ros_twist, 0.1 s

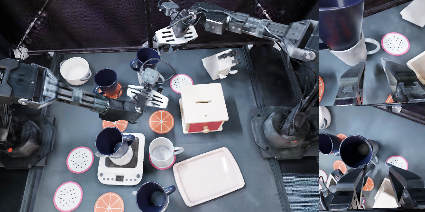R 268 -55 181, 17 39 -91, 40 -86 -30, 38. L 190 -16 66, 78 -31 -54, -39 -92 -3, 29. Camera -285 -27 839, 45 0 -89, -3 -100 -2

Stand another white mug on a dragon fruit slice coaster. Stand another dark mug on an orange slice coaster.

right_twist: {linear: {x: -0.006, y: -0.001, z: -0.004}, angular: {x: -0.02, y: 0.03, z: 0.00}}
right_gripper: {position: 0.039}
left_twist: {linear: {x: 0.003, y: 0.002, z: 0.003}, angular: {x: -0.04, y: 0.04, z: -0.01}}
left_gripper: {position: 0.028}
